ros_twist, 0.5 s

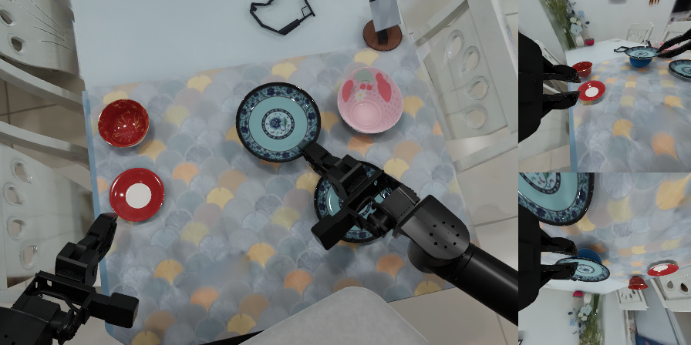R 461 -126 80, 71 41 -58, 50 29 82, 15. L 385 278 108, 65 -34 -68, -58 36 -73, 18. Camera 180 31 1091, 24 -5 -97, -20 -98 0

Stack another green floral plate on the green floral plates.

right_twist: {linear: {x: -0.001, y: 0.001, z: 0.040}, angular: {x: 0.01, y: -0.02, z: 0.00}}
right_gripper: {position: 0.000}
left_twist: {linear: {x: 0.000, y: 0.000, z: 0.000}, angular: {x: 0.00, y: 0.00, z: 0.00}}
left_gripper: {position: 0.019}
